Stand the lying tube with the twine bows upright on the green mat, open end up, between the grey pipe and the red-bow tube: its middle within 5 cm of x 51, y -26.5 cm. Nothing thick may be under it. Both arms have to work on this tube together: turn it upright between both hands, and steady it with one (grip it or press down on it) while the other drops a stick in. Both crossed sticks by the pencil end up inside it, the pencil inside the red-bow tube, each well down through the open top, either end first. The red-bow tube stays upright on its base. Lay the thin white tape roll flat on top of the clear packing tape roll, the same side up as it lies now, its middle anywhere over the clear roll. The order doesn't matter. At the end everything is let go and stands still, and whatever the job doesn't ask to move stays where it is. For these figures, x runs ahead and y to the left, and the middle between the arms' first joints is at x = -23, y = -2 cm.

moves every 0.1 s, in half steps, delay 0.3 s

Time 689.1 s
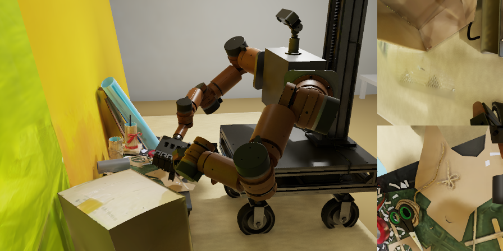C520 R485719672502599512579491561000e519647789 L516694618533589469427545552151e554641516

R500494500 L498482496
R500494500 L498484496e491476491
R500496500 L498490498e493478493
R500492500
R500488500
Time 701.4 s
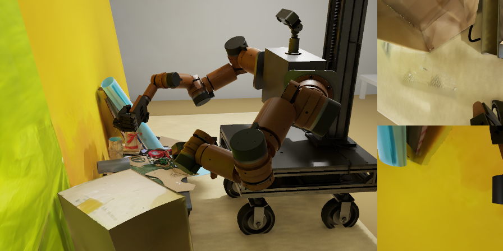C520 R408670731406509532532508594000e509642814 L516688616533589469427544552151e551631512

R498518500
R498518500
R498516500
R498514500
R498512500
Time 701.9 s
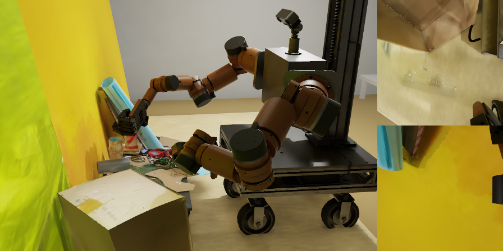C520 R408675730406509532532508594000e510643813 L516688616533589469427544552151e551631512

R498512500
R498510500
R500510500
R500508500e507510493
R500506500
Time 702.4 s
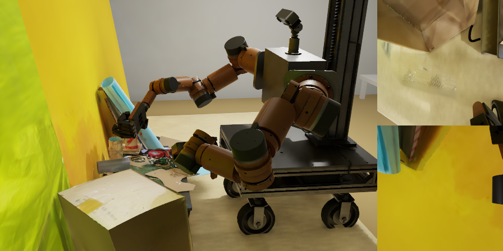C520 R407678730406509532532508594000e510644812 L516688616533589469427544552151e551631512

R500506500
R498506502
R498506500
R500506500
R500506500
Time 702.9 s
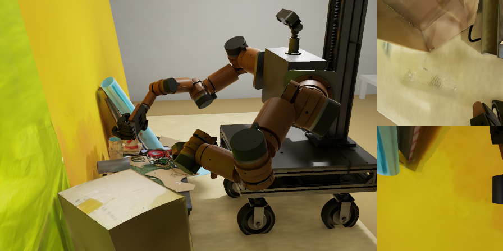C520 R407680730406509532532508594000e511645811 L516688616533589469427544552151e551631512

R500506500
R500504500
R500504500
R498504500
R498506500
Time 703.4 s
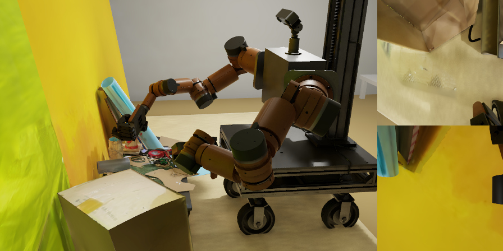C520 R407681730406509532532508594000e511646810 L516688616533589469427544552151e551631512

R500506500
R500504500
R500504500
hold
hold
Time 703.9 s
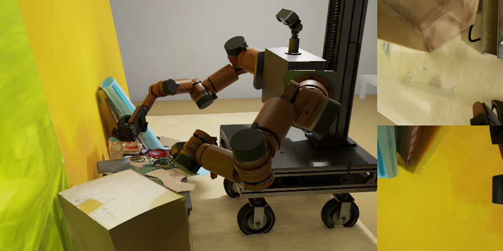C520 R406683730406509532532508594000e512646810 L516688616533589469427544552151e551631512

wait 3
R500500500500500500535
R500500500500500500535
R500500500500500500515
hold
hold
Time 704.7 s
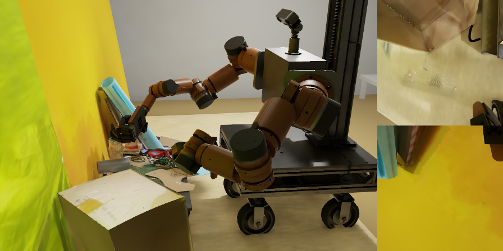C520 R406683730406509532532508594028e512646810 L516688616533589469427544552151e551631512

hold
hold
hold
hold
hold
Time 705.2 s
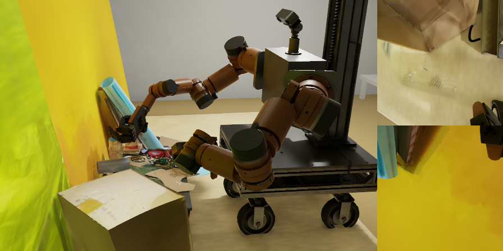C520 R406683730406509532532508594035e512646810 L516688616533589469427544552151e551631512

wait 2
R502482500
R502462500
R504442500
R506428501
R506422503
R506424503
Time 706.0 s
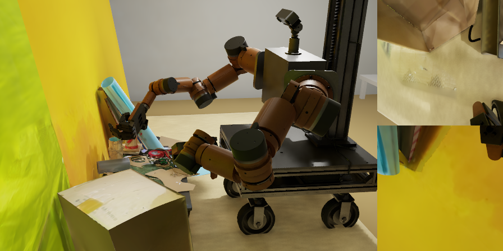C520 R407677730406510532533508594035e511644811 L516688616533589469427544552151e551631512

R515422514498498500500
R524422525496498498500
R519450526496498498505
R514476522498498498505
R514486520498500496500
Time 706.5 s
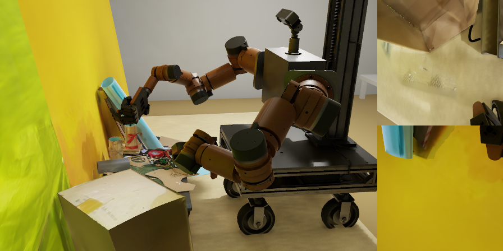C520 R411657732405511531532509594035e507639816 L516688616533589469427544552151e551631512

R514486520498500496500
R516488520498498498500
R514486520496498498500
R514488522
R509492513
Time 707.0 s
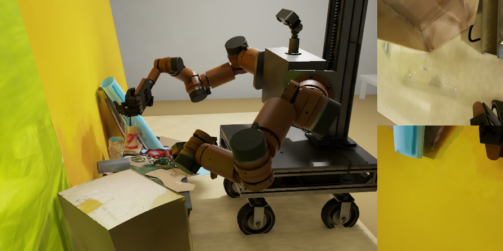C520 R415651738406514529531510595040e507638822 L516688616533589469427544552151e551631512

R511494513498500498500
R514492520496498496500
R514490522
R516490522498500496500e507508511
R516492522496500496500e507510511
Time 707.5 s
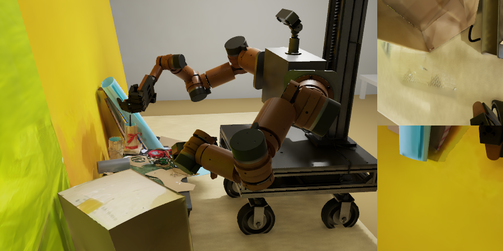C520 R419648742406517528530511595040e508638827 L516688616533589469427544552151e551631512

R516492520496498496500
R516492522496498496500
R510492517
R512494517498500498507
R516492520498500496507
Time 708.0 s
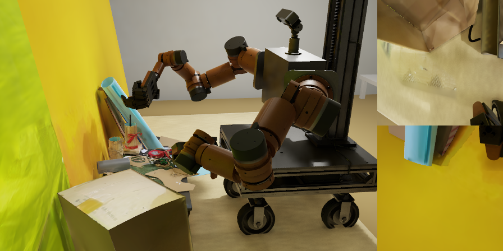C520 R423646748406522526529513595040e509639831 L516688616533589469427544552151e551631512

R516492522498498496500
R516492522496498498500
R514490522
R516492522498500496500
R516492522496498496500
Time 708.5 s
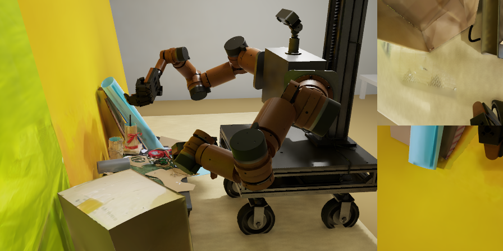C520 R427644753406525525529514595048e511639836 L516688616533589469427544552151e551631512

R510492517
R510494515498500498500
R510494515
R510494515498500498500
R511496513
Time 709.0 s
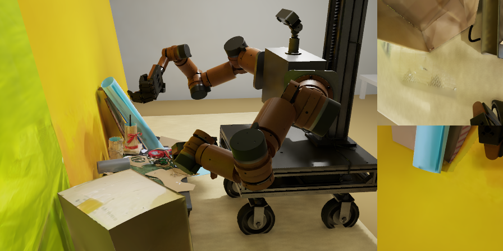C520 R431642758407528523528516595047e513640841 L516688616533589469427544552151e551631512

R509496511498498498500
R507496511
R505496511
R505496509500500498500
R505496507
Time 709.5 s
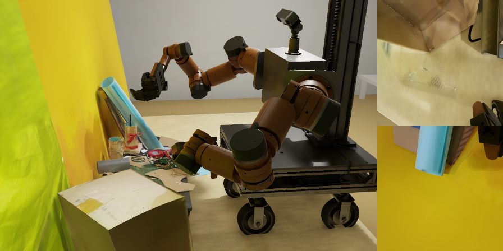C520 R434641762407531522528516595048e514639844 L516688616533589469427544552151e551631512

R505496507498500498500
R505498507
R503498506
R504498504
R504498504
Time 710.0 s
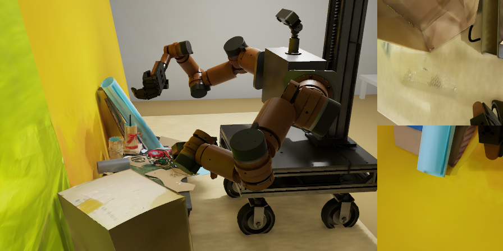C520 R435640764408532521528517595047e514639845 L516688616533589469427544552151e551631512

R504498504
R504500504
R502500504498500498500
R502498504
R502498504
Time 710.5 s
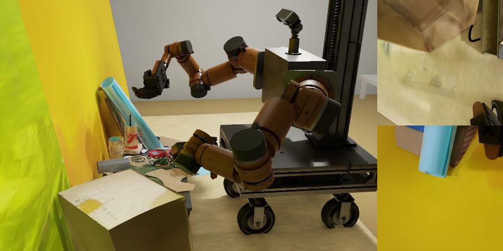C520 R436639765408533521528517595047e515639846 L516688616533589469427544552151e551631512

R504498504
R504498504
R504498502
R504498502
R502498504498498498500
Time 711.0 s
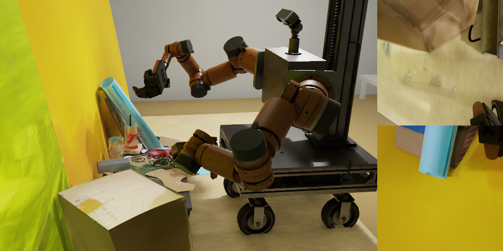C520 R437639766408534521528517594047e515639847 L516688616533589469427544552151e551631512

hold
hold
hold
hold
hold
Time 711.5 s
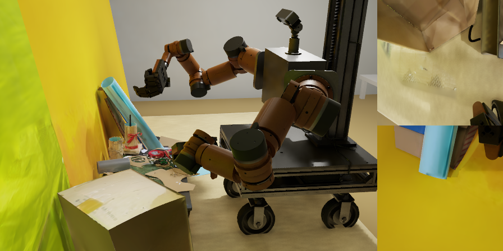C520 R437639767408535520527518595047e515639848 L516688616533589469427544552151e551631512

L499510494500496500500
L497520488500492500500
L500524484500492500500
L500524484500492500500
L500524484500490498500
L500524484498490500500
L500524484498492500500
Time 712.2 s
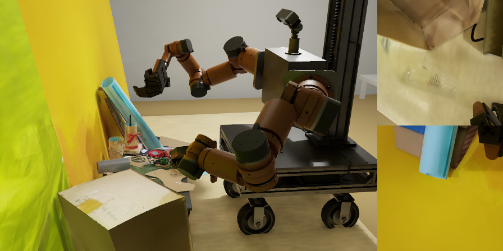C520 R437639767408535520527518595047e515639848 L515692614534590471424544548151e553631510

L498524484500492500500
L498524484500490500500e509490489
L500524484500492498500e507488491
L499520488500494500500
L501520488500492500500
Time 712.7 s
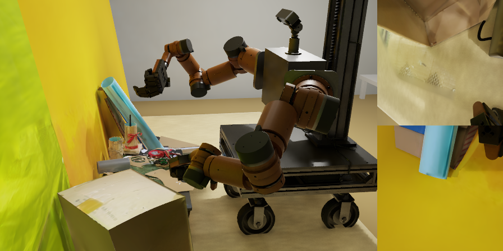C520 R437639767408535520527518595047e515639848 L514698610536589474420544541151e557631507

L499524486500492500500
L499524486500494498500
L499522488500494498500
L499522490500492500500
L501520490500494500500
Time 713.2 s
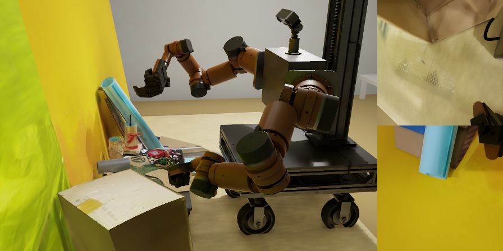C520 R437639767408535520527518595047e515639848 L514704606538589477418544535151e560630505

L501516492498496500500
L500514496e500498500
L500514498
L500514498
L500512498502498498500
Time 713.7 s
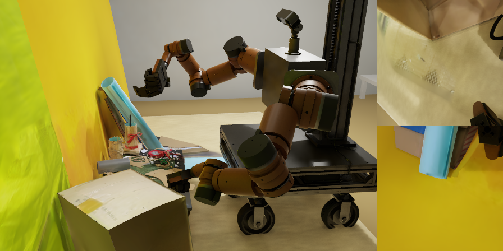C520 R437639767408535520527518595047e515639848 L514709604539589478416545531151e562632504

L500510500
L500510500
L500510498
L502508498e498496500
L502506500e496494500
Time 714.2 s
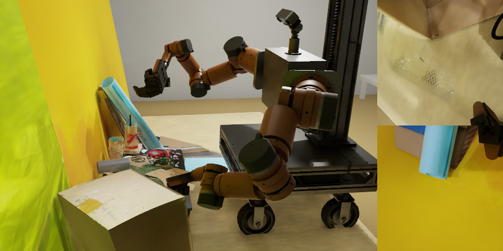C520 R437639767408535520527518595047e515639848 L514712603540589479416545530151e563634505

L500506500
L500506500
L500506502
L500506502
L500504500
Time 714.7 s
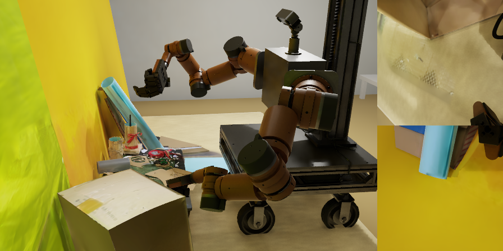C520 R437639767408535520527518595047e515639848 L514714603540589479416545530151e564635505

L500504500
L500504500
L500504500
L500506500
L500506500
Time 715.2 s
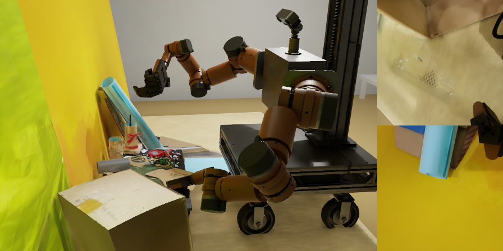C520 R437639767408535520527518595047e515639848 L514715603540589479416545530151e564636506

L500504500
L500504500
L502504500
L502504500
hold
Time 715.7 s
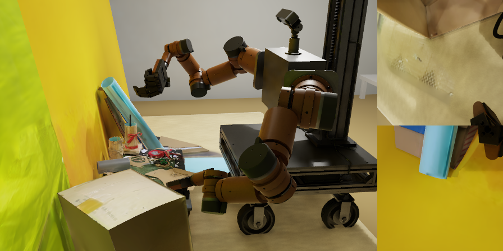C520 R437639767408535520527518595047e515639848 L514717603540589479416545530151e565638506

hold
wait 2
L500500502498498502500
L498502502
L498504500
L500504500
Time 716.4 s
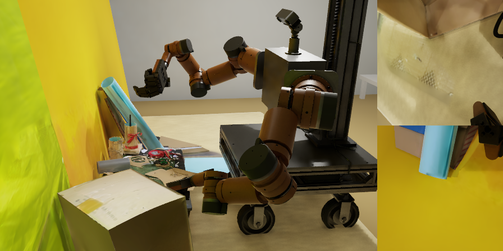C520 R437639767408535520527518595047e515639848 L514717603540589479416545530151e565638506

L500504500
L500504500
L502504500
L502506500
L500506502
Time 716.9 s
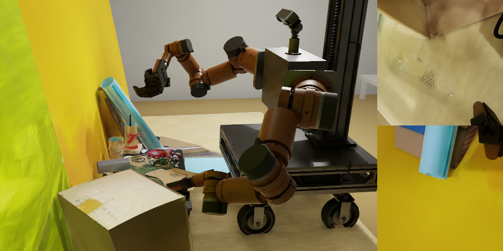C520 R437639767408535520527518595047e515639848 L513718603540589479415545530151e565638507

L500504502
L500504500
L500504500
L500500500
L500500500
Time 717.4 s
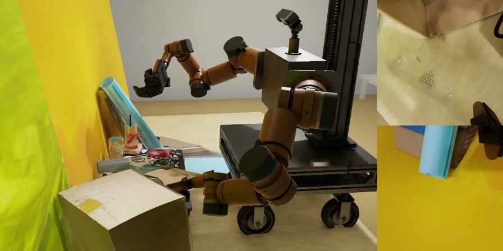C520 R437639767408535520527518595047e515639848 L514719603540589479415544530151e565640507

hold
hold
hold
hold
L506500503
L509500507502496500500
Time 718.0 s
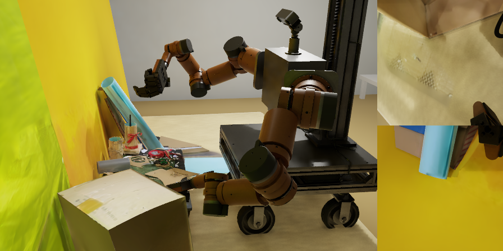C520 R437639767408535520527518595047e515639848 L514720603540589479415545529151e565640507

L511500507
L514502505500496498500
L512502505500494500500
L509500507498496500500
L511500507498496500500
L507498507500496502500
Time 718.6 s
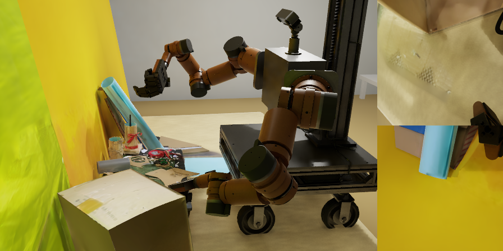C520 R437639767408535520527518595047e515639848 L516720605541589481415545527151e565638506

L512500505500496500500
L512502505500496500500
L504500504
L504500504500498500500
L508500505
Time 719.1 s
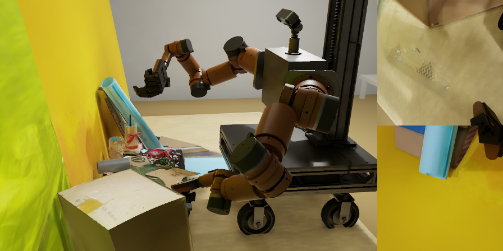C520 R437639767408535520527518595047e515639848 L519720606542589483414545522151e561632506

L508498505500498500500
L506500505500496500500
L506500505
L506498505500498500500
L506498505
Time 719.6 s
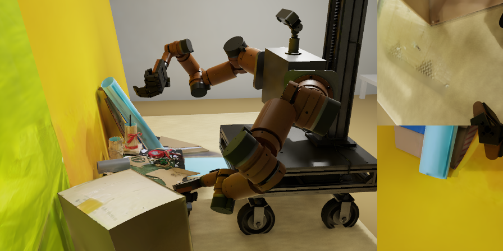C520 R437639767408535520527518595047e515639848 L520720607542589484413545521151e557628507

L506500505500498500500
L506502503
L506500503
L504500502500498500500
L504500504e487490507
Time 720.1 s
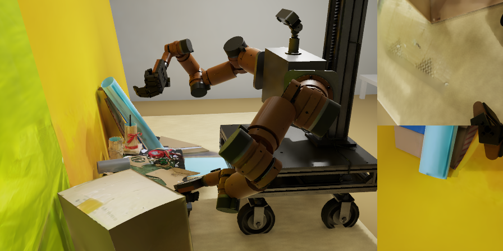C520 R437639767408535520527518595047e515639848 L522720608542589484412545518151e554627508

L504500502e487490505
L502498502500498500500
L504498502
L506500505
L504500502500498500500
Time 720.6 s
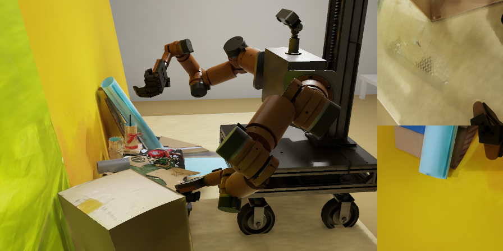C520 R437639767408535520527518595047e515639848 L523720609543589485412545517151e553625509

L504500502
L504500502
hold
hold
hold
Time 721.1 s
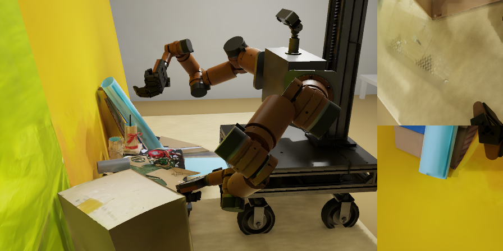C520 R437639767408535520527518595047e515639848 L524720610543589486412545516151e552625510

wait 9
R507508495500504496511
R515516488499506490511
R518518484499504490500
R511512489501502494500
R511512489501504492512
R513516487499506488512
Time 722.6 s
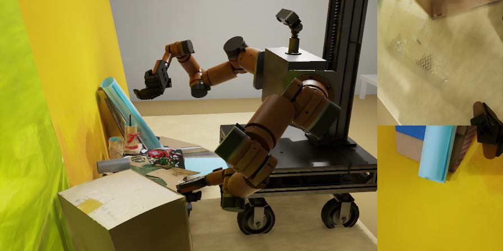C520 R439641765411539523531517594059e515639847 L524720610543589486412545516151e552625510

R516516484499504490500
R516516484499504490500
R516518486499504488500
R513512489499504492500
R513512487499504492512
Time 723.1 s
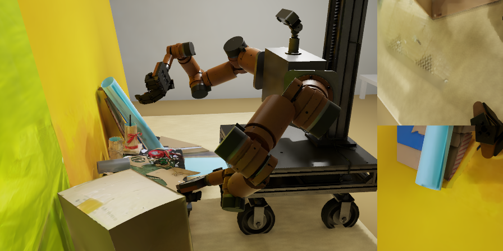C520 R442644762415547526536514592071e515640845 L524720610543589486412545516151e552625510

R516518486499504490512
R516518486499506490500
R516518486499506488500
R516516484499504488500
R511512487499504492500
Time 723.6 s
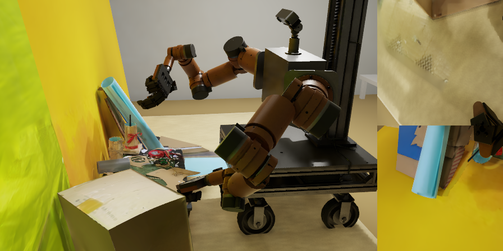C520 R447649758423556530542511590083e514641843 L524720610543589486412545516151e552625510

R511514487499504492512
R516516486499504490512
R516516486499506488500
R516518486499506488500
R516518486499504490500
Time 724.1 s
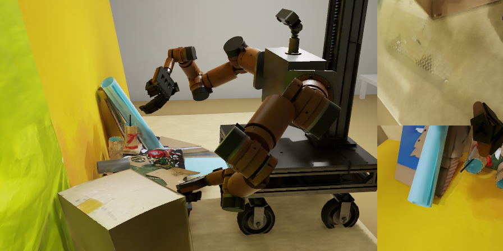C520 R451653755430564532547507588093e514642840 L524720610543589486412545516151e552625510

R513514489499504492500
R511514487499504492511
R514516485499504490511
R516518486499504488500
R516518486499506488500
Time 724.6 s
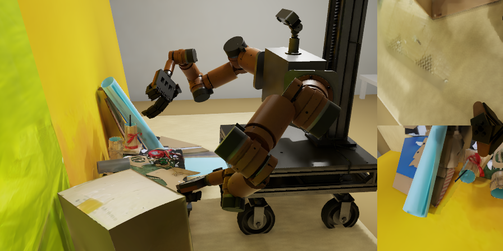C520 R455658751439571535552503585098e514643838 L524720610543589486412545516151e552625510

R516518486499506488500
R513514489499502492500
R511516489499504492510
R513520487499506490510
R516520486499504488500
